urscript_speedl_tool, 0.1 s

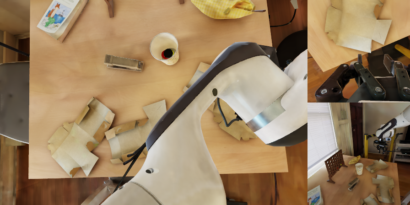R 154 709 92, -3 100 0, 37 1 93, 49. Camera 848, -24 96 12, 97 24 0

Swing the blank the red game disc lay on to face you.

speedl(in_tool([-0.008, 0.004, 0.142, -0.01, -0.01, 0.04]), a=5)
rq_move(113)
